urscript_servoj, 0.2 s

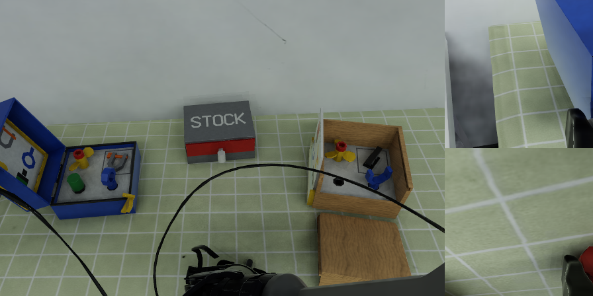R joints 68 123 -77 -40 52 -69, 257 27 16, 48 -15 -87, 31 95 0, 21. L joints 44 97 -37 76 -46 -41, 361 431 119, 86 -12 -50, -14 -99 0, 15. Camera 24 42 581, 67 2 -74, -1 -100 -4
servoj([1.1858, 2.1475, -1.3365, -0.6944, 0.9161, -1.2031]) # right
rq_move(201) # right
servoj([0.7648, 1.6865, -0.6453, 1.3268, -0.8058, -0.7073]) # left
rq_move(217) # left

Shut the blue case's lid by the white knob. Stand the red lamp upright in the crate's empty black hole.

servoj([1.1855, 2.1267, -1.3423, -0.6805, 0.9368, -1.2259]) # right
rq_move(212) # right
servoj([0.7647, 1.6865, -0.6445, 1.3247, -0.8061, -0.7037]) # left
rq_move(229) # left
